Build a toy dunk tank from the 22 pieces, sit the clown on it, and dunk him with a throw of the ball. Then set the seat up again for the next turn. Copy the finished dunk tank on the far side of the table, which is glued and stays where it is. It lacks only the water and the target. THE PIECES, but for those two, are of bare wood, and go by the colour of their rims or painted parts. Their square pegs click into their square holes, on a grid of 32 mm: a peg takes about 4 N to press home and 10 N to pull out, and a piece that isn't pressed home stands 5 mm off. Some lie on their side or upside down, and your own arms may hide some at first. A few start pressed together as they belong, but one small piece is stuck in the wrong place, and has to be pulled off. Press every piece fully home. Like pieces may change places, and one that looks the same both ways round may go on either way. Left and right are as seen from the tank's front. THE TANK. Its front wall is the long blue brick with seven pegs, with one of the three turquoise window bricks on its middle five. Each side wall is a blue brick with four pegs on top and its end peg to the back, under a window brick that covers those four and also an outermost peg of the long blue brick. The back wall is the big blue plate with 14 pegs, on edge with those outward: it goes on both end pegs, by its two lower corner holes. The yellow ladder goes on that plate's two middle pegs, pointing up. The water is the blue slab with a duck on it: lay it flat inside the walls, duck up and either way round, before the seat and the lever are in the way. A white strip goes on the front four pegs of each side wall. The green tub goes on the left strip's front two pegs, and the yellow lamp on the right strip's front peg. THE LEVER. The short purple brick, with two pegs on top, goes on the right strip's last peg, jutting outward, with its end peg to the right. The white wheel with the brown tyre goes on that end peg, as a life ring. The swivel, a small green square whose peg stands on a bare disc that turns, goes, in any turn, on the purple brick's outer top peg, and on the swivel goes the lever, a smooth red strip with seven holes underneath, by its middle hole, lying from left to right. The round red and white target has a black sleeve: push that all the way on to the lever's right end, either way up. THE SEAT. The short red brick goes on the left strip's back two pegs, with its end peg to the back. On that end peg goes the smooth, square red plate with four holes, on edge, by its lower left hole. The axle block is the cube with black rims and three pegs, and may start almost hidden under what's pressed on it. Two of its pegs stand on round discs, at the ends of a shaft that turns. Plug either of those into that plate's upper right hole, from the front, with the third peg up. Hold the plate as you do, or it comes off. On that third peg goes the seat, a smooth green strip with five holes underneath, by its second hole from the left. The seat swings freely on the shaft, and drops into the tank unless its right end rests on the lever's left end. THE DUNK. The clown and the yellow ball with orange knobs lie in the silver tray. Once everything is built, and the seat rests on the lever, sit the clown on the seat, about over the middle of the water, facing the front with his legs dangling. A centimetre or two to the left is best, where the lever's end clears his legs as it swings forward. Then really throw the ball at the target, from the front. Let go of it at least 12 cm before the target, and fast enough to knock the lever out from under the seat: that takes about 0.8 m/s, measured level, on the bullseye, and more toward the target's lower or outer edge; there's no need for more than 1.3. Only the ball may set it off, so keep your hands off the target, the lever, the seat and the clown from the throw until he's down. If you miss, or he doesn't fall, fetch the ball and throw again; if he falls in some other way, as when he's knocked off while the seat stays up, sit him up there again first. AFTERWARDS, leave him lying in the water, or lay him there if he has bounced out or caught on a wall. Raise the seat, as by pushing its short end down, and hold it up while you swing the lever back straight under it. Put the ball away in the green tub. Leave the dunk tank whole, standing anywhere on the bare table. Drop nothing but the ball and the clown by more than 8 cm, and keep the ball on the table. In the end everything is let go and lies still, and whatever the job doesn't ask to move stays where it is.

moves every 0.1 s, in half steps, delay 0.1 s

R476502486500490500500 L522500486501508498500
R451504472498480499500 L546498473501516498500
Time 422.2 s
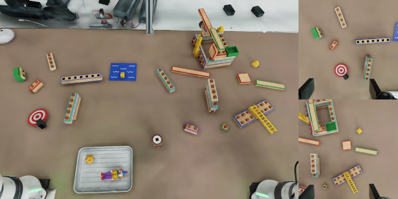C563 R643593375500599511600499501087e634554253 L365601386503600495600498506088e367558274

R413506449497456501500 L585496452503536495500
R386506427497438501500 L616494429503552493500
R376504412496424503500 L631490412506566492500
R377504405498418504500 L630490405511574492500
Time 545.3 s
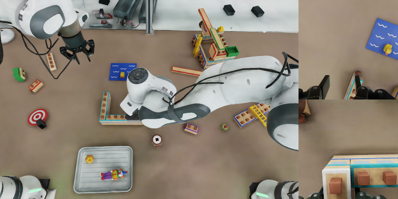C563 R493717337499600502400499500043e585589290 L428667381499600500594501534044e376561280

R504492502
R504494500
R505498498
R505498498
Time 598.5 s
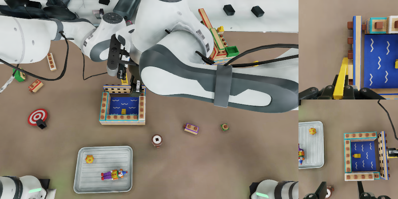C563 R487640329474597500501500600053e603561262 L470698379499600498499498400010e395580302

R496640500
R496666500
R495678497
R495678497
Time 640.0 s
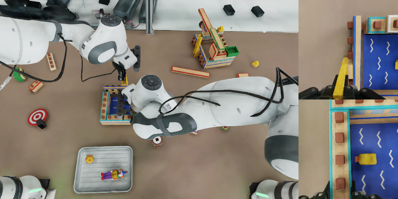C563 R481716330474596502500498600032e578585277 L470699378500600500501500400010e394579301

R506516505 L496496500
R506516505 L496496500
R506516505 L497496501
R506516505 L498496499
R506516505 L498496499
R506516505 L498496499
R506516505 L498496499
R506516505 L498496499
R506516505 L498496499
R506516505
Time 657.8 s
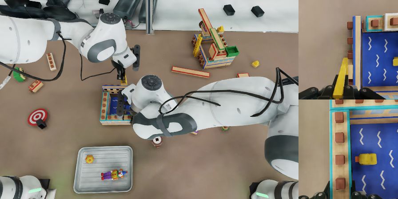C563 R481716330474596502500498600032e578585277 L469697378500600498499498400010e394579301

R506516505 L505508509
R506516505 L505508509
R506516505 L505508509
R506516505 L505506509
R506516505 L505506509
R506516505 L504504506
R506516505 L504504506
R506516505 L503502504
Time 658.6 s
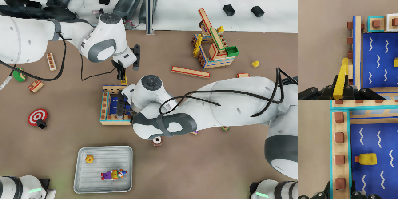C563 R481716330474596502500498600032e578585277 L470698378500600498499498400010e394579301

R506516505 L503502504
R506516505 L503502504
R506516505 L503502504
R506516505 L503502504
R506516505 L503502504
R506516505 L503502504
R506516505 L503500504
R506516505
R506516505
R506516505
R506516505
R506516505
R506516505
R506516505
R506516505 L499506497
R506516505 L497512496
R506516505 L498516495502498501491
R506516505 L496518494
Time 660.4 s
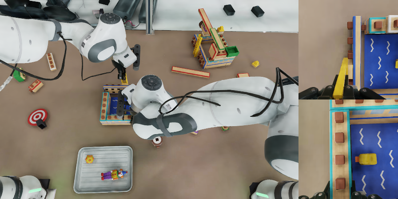C563 R481716330474596502500498600032e578585277 L470698379501600498499498400010e394580302

R506516505 L494514495
R506516505 L492508494
R506516505 L492504494
R506516505 L491502496
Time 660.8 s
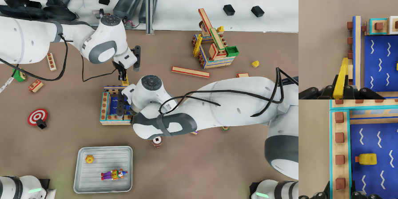C563 R481716330474596502500498600032e578585277 L471700379502600498500498400010e394581303

R506516505 L491502491
R506516505 L490502489
R506516505 L492502485
R506516505 L491502482
R506516505 L490504475501498503491
R506516505 L490506466498498504491
R506516505 L487506467
R506516505 L482504469
R506516505 L487504472
R506516505 L493504472
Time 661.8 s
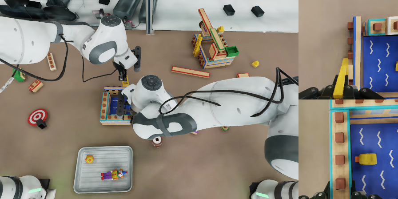C563 R481716330474596502500498600032e578585277 L471700378502600498499498400010e394581303

R506516505 L496504471
R506516505 L498504472
R506516505 L488504474
R506516505 L481504475
R506516505 L478504476
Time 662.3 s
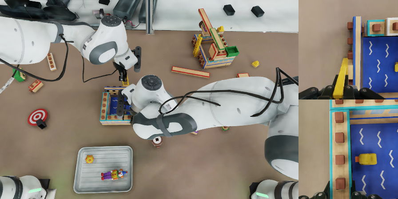C563 R481716330474596502500498600032e578585277 L472700378502600498499498400010e394581303

R506516505 L476504475
R507516503 L474504476
R506516505 L479504474
R506516505 L485504475
R506516505 L488504474
R507516503 L486502473
R507516503 L485502471501498503491
R507516503 L485502471
R506516505 L485502471
R506516505 L485502471
R506516505 L485502471
R506516505 L484502473
R506516505 L484504473
R506516505 L484504477497500505491
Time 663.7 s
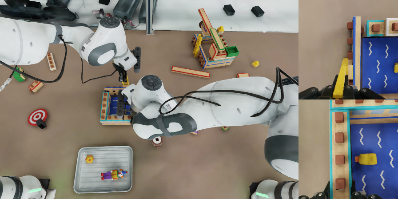C563 R481716330474596502500498600032e578585277 L471700377503600499500499400010e394579302

R507516503 L486504478497502505491
R507516503 L485504480497502507491
R506516505 L485504480497502507491
R506516505 L485504480497502507491
R507516503 L485504480497502507491
R507516503 L485504480497502507491
R507516503 L485504480497502507491
R507516503 L485504480497502507491
R506516505 L485504480497502507491
R506516505 L485504480497502507491
R506516505 L488500492497502505491
R507516503 L490498502498502504491
R507516503 L493496510499500502491
R506516505 L495494515
R506516505 L494492517
R506516505 L492488521
R506516505 L488484525
R506516505 L490484522
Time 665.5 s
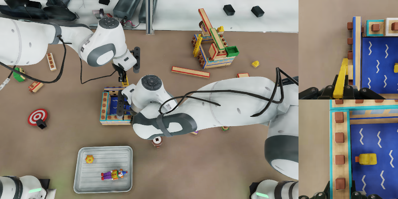C563 R481716330474596502500498600032e578585277 L471700377503600500501500400010e393579301

R506516505 L491484518
R506516505 L497486516
R507516503 L498486513
R507516503 L498488513
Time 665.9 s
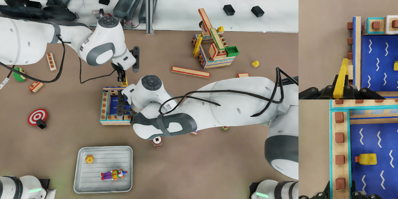C563 R481716330474596502500498600032e578585277 L470700377502600499502499400010e393579301

R506516505 L498488513
R507516503 L498488513
R507516503 L498488513
R506516505 L498488513
R507516503 L498488513
R506516505 L500490513
R507516503 L502494514
R506516505 L504498511
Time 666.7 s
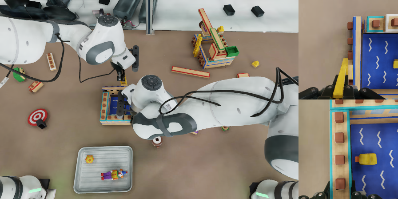C563 R481716330474596502500498600032e578585277 L469698377502600499501499400010e393578300

R507516503 L506500510
R507516503 L506502510
R507516503 L506502510
R507516503 L506502510
R507516503 L506502510
R506516505 L506502510
R506516505 L505502507
R507516503 L505504507
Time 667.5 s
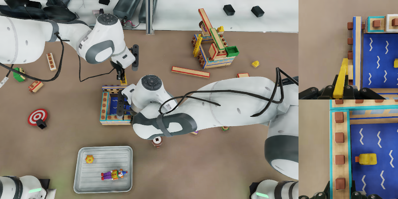C563 R481716330474596502500498600032e578585277 L469697378502600499501499400010e393578300

R507516503 L505506504
R506516505 L505506504
R506516505 L503506504
R506516505 L503506504
R506516505 L504510500
R507516503 L505512498499500502491
R507516503 L505512498
R507516503 L505512498
R507516503 L507510499
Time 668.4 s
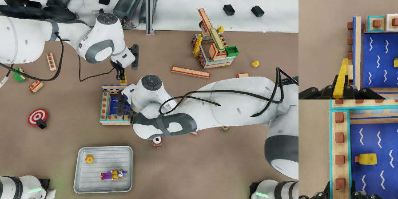C563 R481716330474596502500498600032e578585277 L469697378502600499501499400010e393578301

R507516503 L509510500
R507516503 L509510500
R507516503 L508510502
R507516503 L508510502
R506516505 L508510502
R506516505 L508510502
R507516503 L508510502
R507516503 L508510502
R507516503 L508510502
R507516503 L505508503
R506516505 L504506506
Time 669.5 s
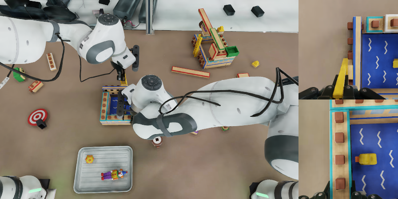C563 R481716330474596502500498600032e578585277 L470698377502600499500499400010e393578301

R507516503 L499504506
R507516503 L499502506
R506516505 L497500505
R506516505 L497498505
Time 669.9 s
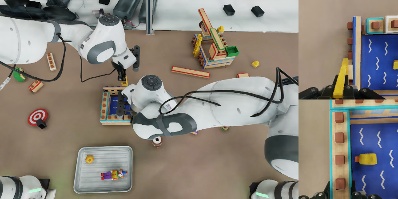C563 R481716330474596502500498600032e578585277 L470699378502600498501498400010e393579301

R507516503 L497498505
R506516505 L497498505
R506516505 L498498504
R507516503 L496500503
R506516505 L496500503
R507516503 L496500503
R507516503 L496500509
R506516505 L495500515
R506516505 L495500515
R507516503 L495502511
R507516503 L494502504
R507516503 L495502497
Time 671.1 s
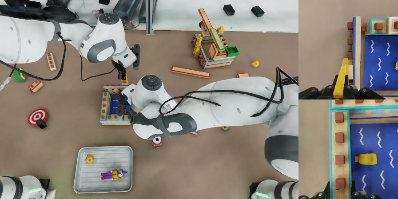C563 R481716330474596502500498600032e578585277 L470698379502600499501499400010e393579302

R506516505 L494502495
R507516503 L494502495
R507516503 L494502495
R507516503 L493502497
R507516503 L493502497
R507516503 L493502497
R507516503 L493502497
R507516503 L493502497
R507516503 L493502497
R507516503 L493502497
R507516503 L492500498
R507516503 L494498499
R507516503 L496498500
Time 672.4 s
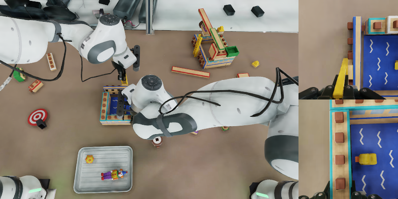C563 R481716330474596502500498600032e578585277 L470699378502600498501498400010e393580302

R507516503 L496496500
R507516503 L497496501
R507516503 L497496501
R507516503 L497496501
R507516503 L497496501
R506516505 L497496501
R507516503 L497496501
R507516503 L497496501
R507516503 L498500499
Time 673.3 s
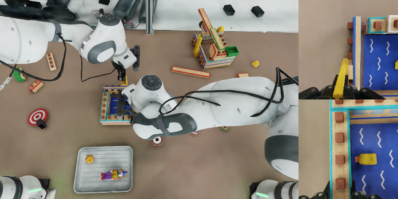C563 R481716330474596502500498600032e578585277 L470699378501600499501499400010e393580302

R507516503 L498502499503498499491
R507516503 L498506499
R507516503 L499508497
R507516503 L499506497
R507516503
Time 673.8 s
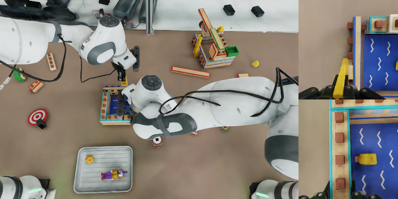C563 R481716330474596502500498600032e578585277 L470700378501600499502499400010e393580302

R507516503
R507516503
R507516503 L501498498
R507516503 L500498496
R507516503 L500498491
R507516503 L499498488
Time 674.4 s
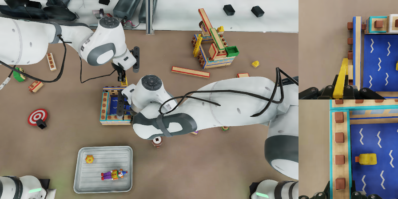C563 R481716330474596502500498600032e578585277 L470701378501600500502500400010e393579302

R507516503 L500500482497500501491
R507516503 L499504475493500501491
R507516503 L495504478493500501491
R507516503 L492502480493500501491
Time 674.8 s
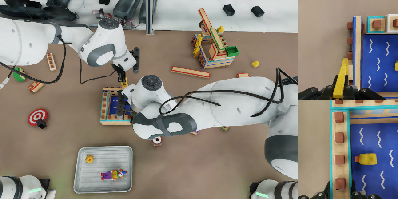C563 R481716330474596502500498600032e578585277 L470701377501600500501500400010e393579301

R507516503 L498502481493500501491
R507516503 L505502480493500501491
R507516503 L507502481493500501491
R507516503 L509502482
R507516503 L499502484
R507516503 L493502483
R507516503 L491502482
R507516503 L488502483
R507516503 L486502482
R507516503 L493502483
R507516503 L499502484
R507516503 L501502485
R507516503 L500502482496498500491
R507516503 L499500479
R507516503 L499500479
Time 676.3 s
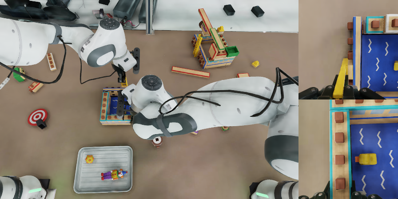C563 R481716330474596502500498600032e578585277 L470701376501600500501500400010e393579301

R507516503 L498500481
R507516503 L497500483
R507516503 L498502486
R507516503 L498502486
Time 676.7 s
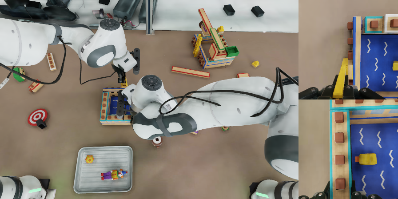C563 R481716330474596502500498600032e578585277 L470701376501600500502500400010e393578301

R507516503 L498502486
R507516503 L498502486
R507516503 L498502486
R507516503 L498502486
R507516503 L498502486
R507516503 L497500488
R507516503 L497502488
R507516503 L499500488
R507516503 L499500488
R506514514501504498490 L498502477494500499491
R506512525504506500490 L498504463491500500491
R505510536506506501490 L497506452488500501491
R504508546508508502490 L497508441486500502491
R504506557510510503490 L497510432481500502491
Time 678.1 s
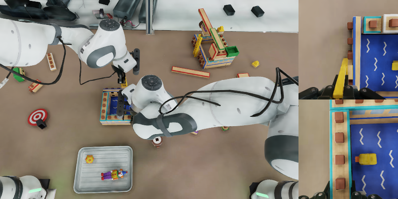C563 R481716330474596502500498600032e578585277 L470701375501600500501500400010e393578300

R504506557510510503490 L497510432481500502491
R504506557510510503490 L495510436483500503491
R504508557510510503490 L496510440483500503491
R504506557510510503490 L497510441483500503491
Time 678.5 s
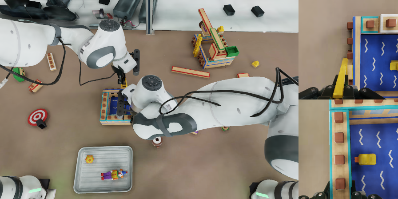C563 R481716330473596502500498600032e578585277 L470701374501600499502499400010e393578300

R504506557510510503490 L497510441483500503491
R504508555510510503490 L497510441483500503491
R504506555510510503490 L498510439483500503491
R504508555510510503490 L498510439483500503491
R504508555508510502490 L498510439483500503491
R504506555508510502490 L498510439483500503491
R504508555508510502490 L498510439483500503491
R504506555508510502490 L498510439483500503491
R504506555508510502490 L498510439483500503491
R500500500500500500490 L500500500500500500491
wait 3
R498494499 L500500500500500500523
R496490498501498503490 L500500500500500500523
R496490498 L500500500500500500523
R496490498 L502498501500500500514
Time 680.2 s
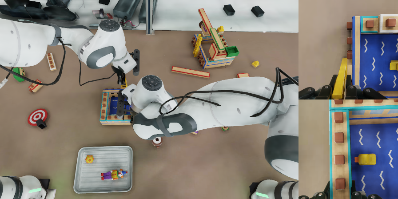C563 R481716330473596502500498600032e578585277 L470701374501600499502499400024e393578300

R496490498 L502496505
R496490498 L503494508
R496490498 L501494507
R495490497 L501494507
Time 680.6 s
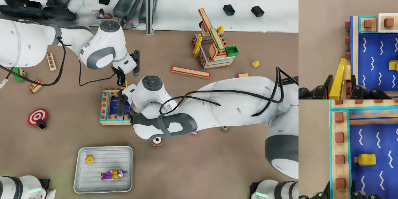C563 R481716330473596502499497600032e579585278 L469701373501600499502499400032e393578300

R495490497 L501496507
R495490496 L501496507
R495490496 L501496507
R495490496 L501496507
R495490496 L501496507
R495490496 L501496507
R495490496 L501496507
R495490496 L502498505
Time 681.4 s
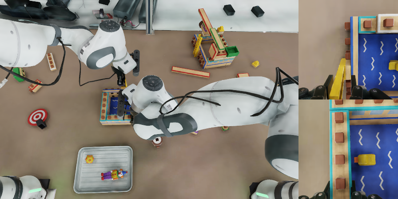C563 R481716330473596503499497600032e579585278 L470701373501600499502499400032e393578300

R495490496 L502498505
R495490496 L503500504
R495490496 L503500504
R497490496 L503500504
R496490498 L503500504
R498492499 L503500504
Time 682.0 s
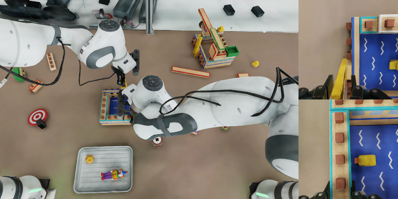C563 R480715330472596502499497600032e579585278 L469700374501600499502499400032e393577300

R498494499 L503500504
R500494500 L503500504
R500494500 L503500504
R500496500 L503500504
R500496500 L504502502
R500496500
R500496500
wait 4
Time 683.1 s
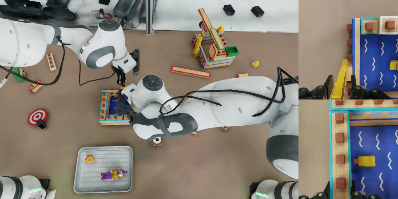C563 R480715330472596502499497600032e579584277 L470700374501600499502499400032e393577300

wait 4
R498496499
R494490499501498503490
R494490499
R496492500
R498494499501500503525
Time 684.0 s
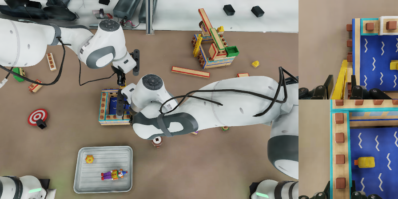C563 R480713330472596502498497600032e579584277 L470700374501600499502499400032e393578300

R498498499502500501525
R498500499502500501525
R501504498500500500517
R506518496
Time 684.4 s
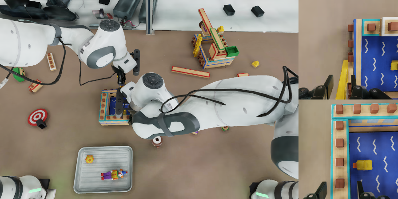C563 R478710330470595503498496600055e580583276 L470701374501600499502499400032e393578300

R512530494
R512536494
R512536494
R510534494
R509534495
R509534495
R509534495
R509534495
R509534495
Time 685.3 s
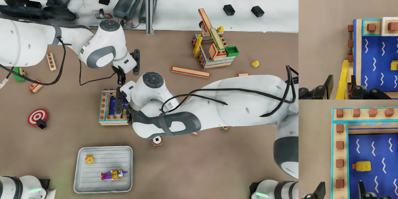C563 R478709330469595503498496600057e580582276 L470701374501600499502499400032e393578300

R515508496
R519478498
R518444500
R522414500
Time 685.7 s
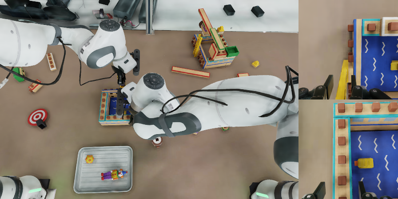C563 R480709330470595503498496600057e581581276 L470701374501600499502499400032e393578300

R528396498
R528390498
R526392497
R523398498
